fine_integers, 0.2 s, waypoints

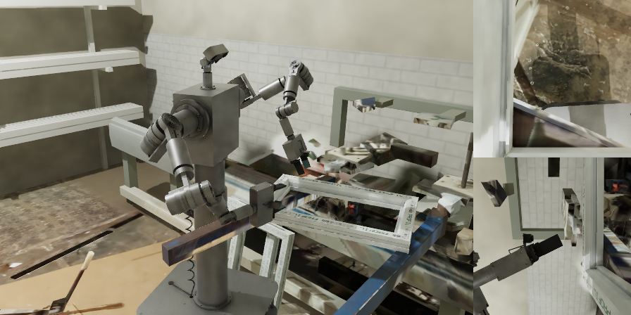R 388 -136 1118, 45 89 1, 0 1 -100, 82. L 397 201 1114, 44 -3 -90, -6 -100 1, 82. Base. Camera 802 -1620 1840, -35 87 -34, 93 38 0
38763,-13576,111796,-15332,3655,-3684,8200,39696,20078,111420,30388,-813,7074,8200,0,0,0

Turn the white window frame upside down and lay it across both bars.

38743,-13568,111797,-15345,3646,-3676,8200,39692,20087,111426,30393,-761,7130,8200,971,16,0
